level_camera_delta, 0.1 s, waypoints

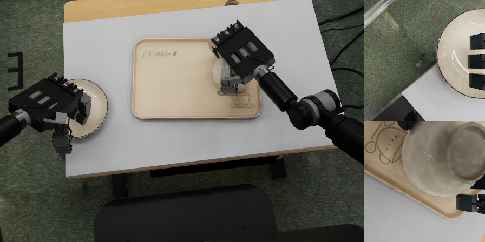R 139 1106 567, 21 97 -7, -12 -5 -99, 69, tips -105 -40 145, -141 -149 126, -113 -166 130, -72 -165 130. L -299 1060 364, -16 88 -45, -15 43 89, 93, tips -109 49 141, -142 153 136, -117 174 136, -92 193 128. Camera 1157, 0 93 36, 100 0 0

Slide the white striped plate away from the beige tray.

R499508502499500499497t499500500i500500500m500500500r500500500 L500514497500500500499t500499500i500500500m499501500
